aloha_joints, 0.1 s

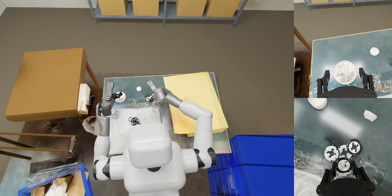R joints 60 21 -79 -68 99 52 -37, 541 -70 11, 33 14 -93, 40 -92 0, 36. L joints -14 18 6 -102 -24 60 4, 571 220 140, 80 -14 -59, -17 -99 1, 72. Camera -84 20 1268, 46 -3 -89, -10 -99 -2
[-0.245, 0.306, 0.109, -1.789, -0.422, 1.047, 0.069, 1.00, 1.042, 0.373, -1.376, -1.186, 1.732, 0.908, -0.646, 0.50]

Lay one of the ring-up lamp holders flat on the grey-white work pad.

[-0.245, 0.306, 0.109, -1.789, -0.422, 1.047, 0.069, 1.00, 1.046, 0.377, -1.374, -1.194, 1.743, 0.910, -0.655, 0.40]
